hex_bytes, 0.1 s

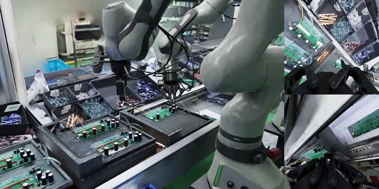R 154 501 1143, 4 74 -67, 100 0 6, 11. L -74 351 922, 2 94 34, 2 -34 94, 88. Camera 521, 0 36 93, 100 0 0

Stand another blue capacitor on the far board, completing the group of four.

800800800800800800FFF800800800800800800000
